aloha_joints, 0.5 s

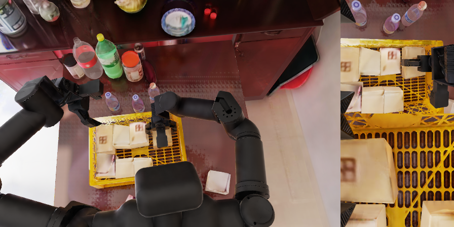R joints 98 -169 -68 -70 19 -26 60, 414 9 59, 0 1 -100, -2 100 1, 98. L joints 60 113 67 -114 39 39 -67, 433 238 332, 0 -34 -94, -100 0 0, 103. Camera 17 -20 1313, 37 -2 -93, -9 -100 -2
[1.041, 1.965, 1.164, -1.990, 0.675, 0.686, -1.164, 1.00, 1.719, -2.943, -1.191, -1.223, 0.337, -0.449, 1.042, 0.95]

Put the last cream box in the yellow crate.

[1.041, 1.965, 1.164, -1.990, 0.675, 0.686, -1.164, 1.00, 1.616, -2.861, -1.246, -1.398, 0.241, -0.420, 1.165, 0.96]
